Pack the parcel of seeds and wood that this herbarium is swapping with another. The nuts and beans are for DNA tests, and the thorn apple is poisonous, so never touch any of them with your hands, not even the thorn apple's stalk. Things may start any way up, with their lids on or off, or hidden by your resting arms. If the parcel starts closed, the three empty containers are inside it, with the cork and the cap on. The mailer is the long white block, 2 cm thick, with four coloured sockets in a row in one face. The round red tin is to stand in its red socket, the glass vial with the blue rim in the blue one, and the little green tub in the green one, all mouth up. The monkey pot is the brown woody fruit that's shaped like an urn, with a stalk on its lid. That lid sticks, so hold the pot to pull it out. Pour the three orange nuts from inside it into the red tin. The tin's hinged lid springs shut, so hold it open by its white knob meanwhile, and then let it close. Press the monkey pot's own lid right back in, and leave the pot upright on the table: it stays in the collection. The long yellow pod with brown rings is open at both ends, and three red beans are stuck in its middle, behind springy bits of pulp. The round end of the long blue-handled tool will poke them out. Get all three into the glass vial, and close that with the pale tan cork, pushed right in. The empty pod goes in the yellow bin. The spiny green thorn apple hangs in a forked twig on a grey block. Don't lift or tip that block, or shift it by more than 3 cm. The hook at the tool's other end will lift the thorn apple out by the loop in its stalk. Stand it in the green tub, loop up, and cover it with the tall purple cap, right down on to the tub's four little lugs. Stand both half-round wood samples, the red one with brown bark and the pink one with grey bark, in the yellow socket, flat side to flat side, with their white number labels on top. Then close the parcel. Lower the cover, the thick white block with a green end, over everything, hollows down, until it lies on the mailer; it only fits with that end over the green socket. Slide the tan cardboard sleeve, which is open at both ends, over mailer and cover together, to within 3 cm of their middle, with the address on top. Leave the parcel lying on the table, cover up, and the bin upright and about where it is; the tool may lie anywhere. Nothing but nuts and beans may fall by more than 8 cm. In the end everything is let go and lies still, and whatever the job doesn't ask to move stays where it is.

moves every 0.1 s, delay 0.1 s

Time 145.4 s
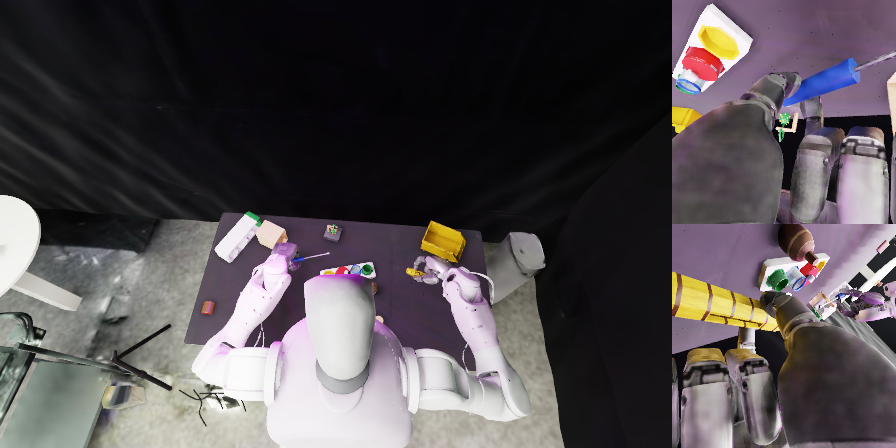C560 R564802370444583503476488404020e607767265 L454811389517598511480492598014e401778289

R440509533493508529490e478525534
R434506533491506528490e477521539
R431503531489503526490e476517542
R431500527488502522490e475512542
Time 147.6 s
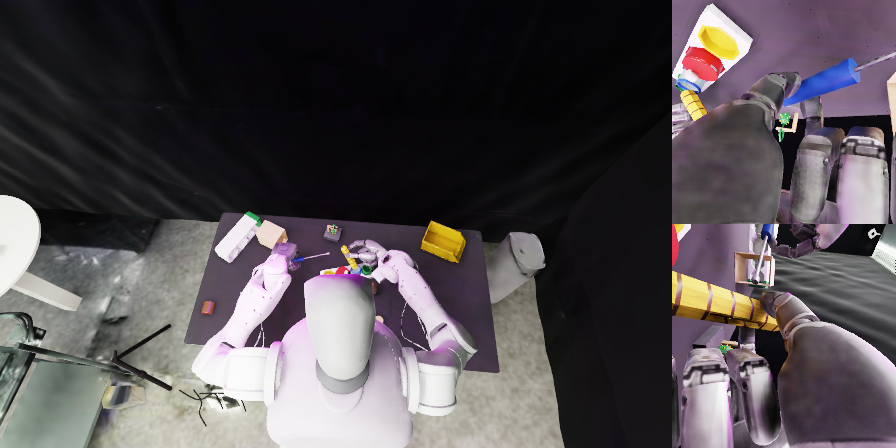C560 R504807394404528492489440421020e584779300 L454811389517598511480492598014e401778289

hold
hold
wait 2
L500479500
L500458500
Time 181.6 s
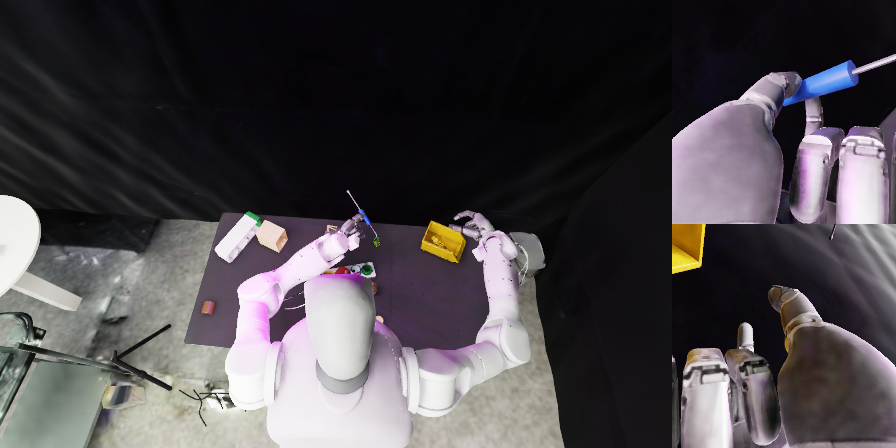C560 R607783414431562536441480422036e611752295 L525793425582478553515597517014e432758335

L515517470499527515490e497474513
L503519474498523515490e497477510
L496518480498518514490e497481508
L493514486499513511490e498486506
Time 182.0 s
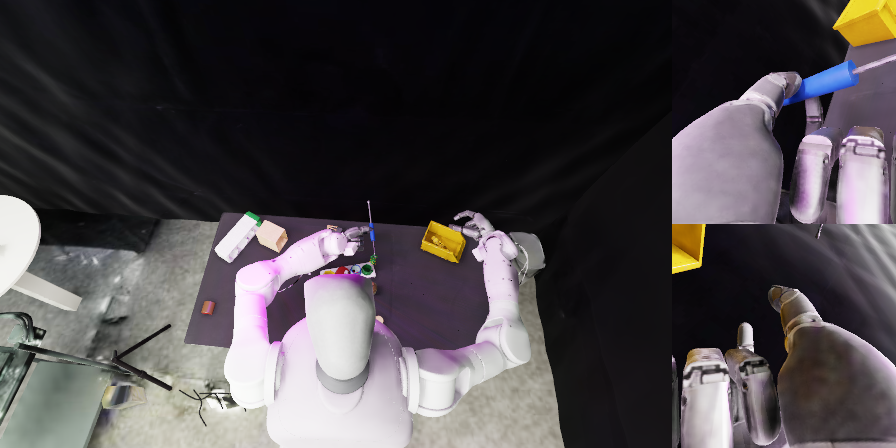C560 R607783414431562536441480422036e611752295 L528800414597497524501599512014e431749340

L494508492499508507490e499491503
L497503497499503503490e499496501
hold
hold
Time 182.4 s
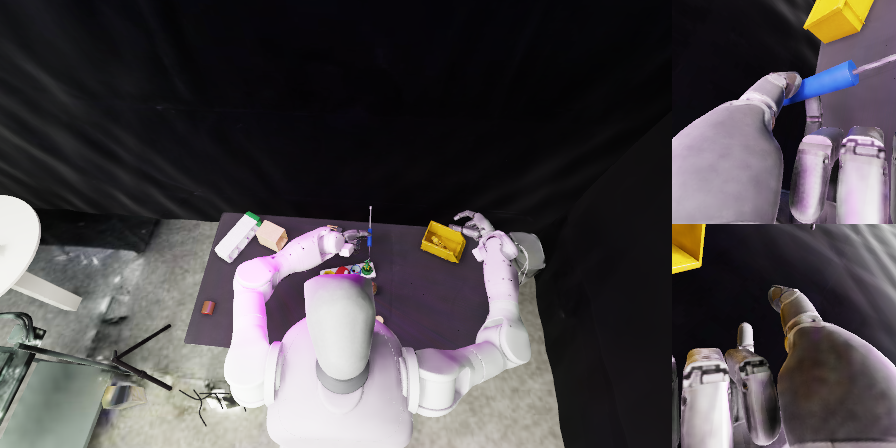C560 R607783414431562536441480422036e611752295 L527803411599505515493599511014e430746341

hold
hold
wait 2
L500506501
L500511501
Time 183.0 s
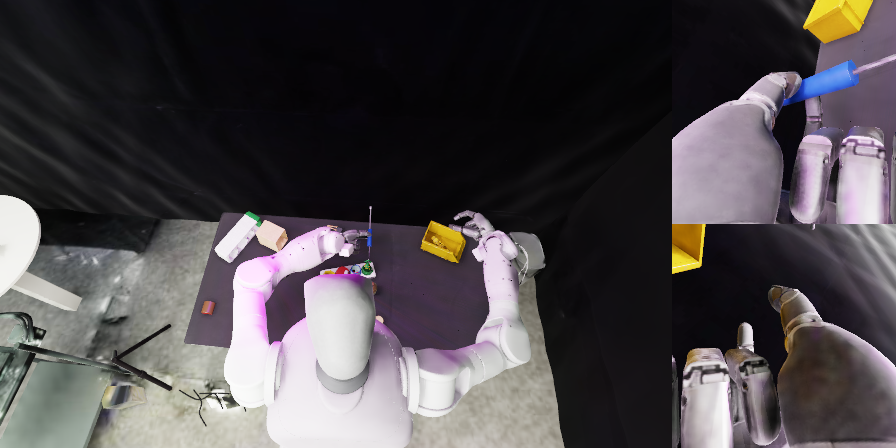C560 R607783414431562536441480422036e611752295 L526803412599505515493599511014e430746341

L501513500
L501513500
L501513499
L501513499
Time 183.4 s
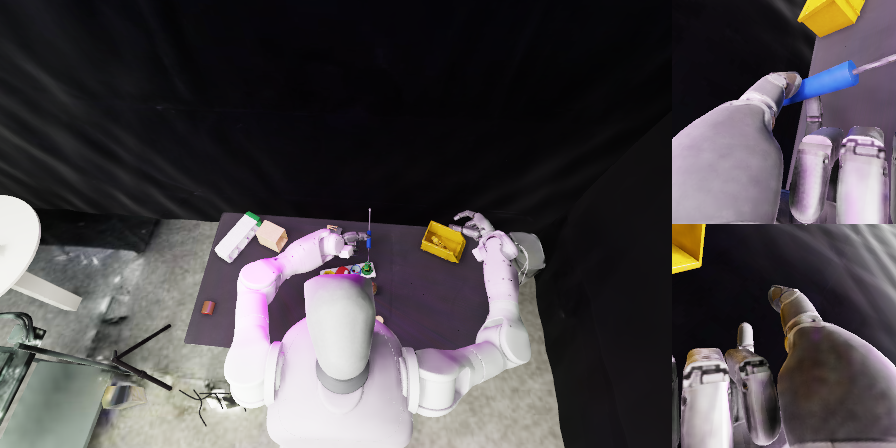C560 R607783414431562536441480422036e611752295 L526809412599505515493599510014e433748341

L501512500e508500501
L501511500e508499501
L501506501
L501507500
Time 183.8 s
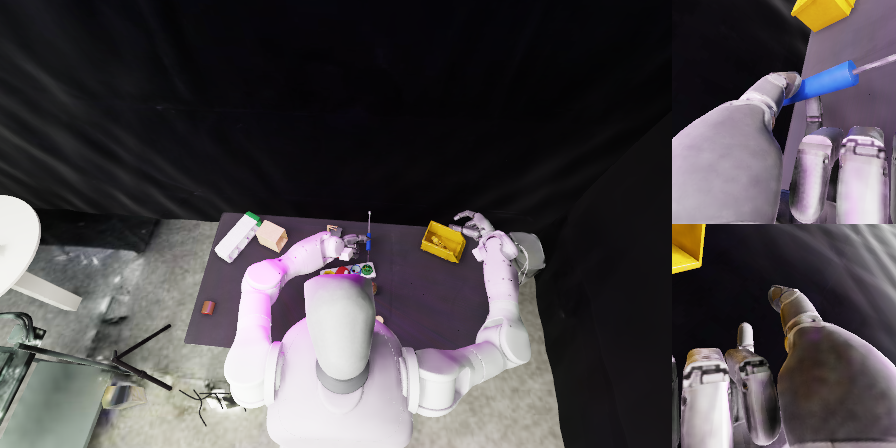C560 R607783414431562536441480422036e611752295 L526814412599506515493599511014e436749340

L501508499
L501508499
L500505500
L501503502
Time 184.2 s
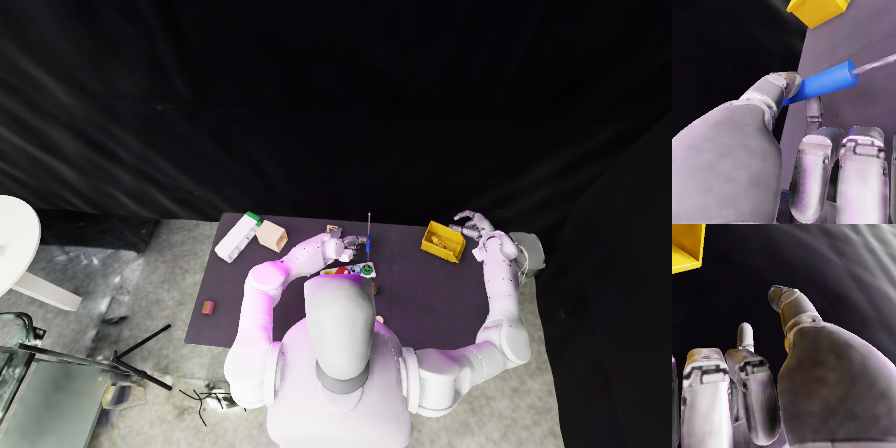C560 R607783414431562536441480422036e611752295 L526817412599505515493599510014e438751340

L501503504
L501503503
L501502504
L501502504
